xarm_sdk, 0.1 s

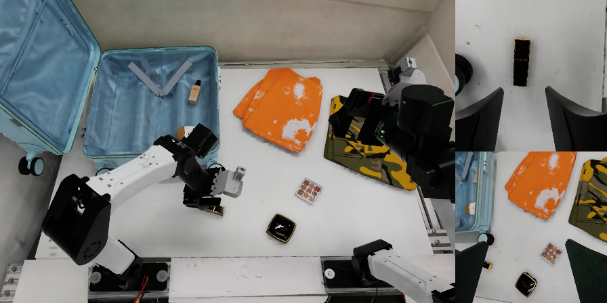R 250 -229 362, 88 19 -44, 6 -95 -30, 95. L 192 105 85, -12 -43 -90, -98 21 3, 52. Camera -180 37 955, 51 1 -86, -1 -100 -1
right.set_servo_cartesian([249.5, -229.3, 361.6, -145.8, -57.6, -26.4])
right.set_gripper_position(846)
left.set_servo_cartesian([192.1, 105.3, 85.0, 178.2, -26.2, -101.4])
left.set_gripper_position(466)

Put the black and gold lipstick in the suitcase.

right.set_servo_cartesian([249.7, -229.4, 361.8, -145.8, -57.6, -26.4])
left.set_servo_cartesian([194.1, 97.2, 66.8, 180.2, -25.2, -105.2])
left.set_gripper_position(467)
